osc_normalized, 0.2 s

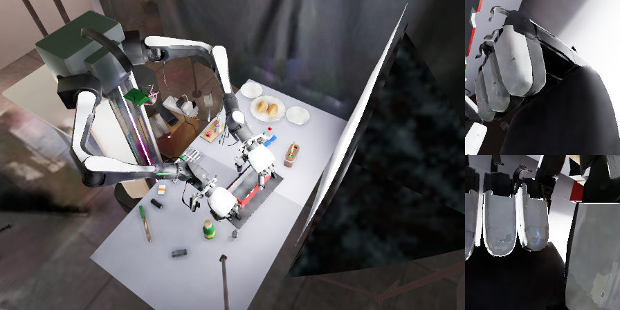R 537 -153 74, 11 46 -88, -98 18 -3, 18, tips 34 91 71, 35 46 75, 22 74 4, 40 70 -7, 51 71 -24. L 565 5 115, -17 -66 -73, 98 -22 -3, 92, tips 28 -127 86, 30 -8 90, 20 -70 21, 33 -71 6, 48 -69 -7. Camera 799 -554 1161, -28 49 -83, 87 50 0

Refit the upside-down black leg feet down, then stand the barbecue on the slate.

[0.002, -0.003, 0.000, 0.000, 0.000, 0.000, 1.00, 0.000, 0.000, 0.000, 0.000, 0.000, 0.000, 0.000, 0.000, 0.000, 0.000, 0.000, 0.000, 0.000, 0.000, 0.000, -0.005, -0.021, 0.069, 0.048, -0.073, -0.172, -0.97, 0.000, 0.000, 0.000, 0.000, 0.000, 0.000, 0.000, 0.000, 0.000, 0.000, 0.000, 0.000, 0.000, 0.000, 0.000]
